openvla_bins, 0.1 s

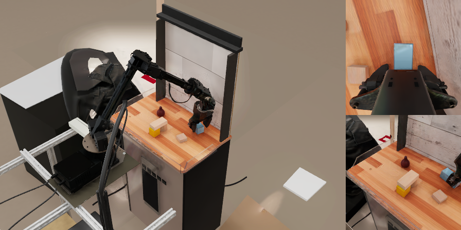R 95 39 1453, -9 64 76, 87 -33 38, 49. Camera 975, 0 -78 -63

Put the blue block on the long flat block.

129 128 127 129 128 127 229
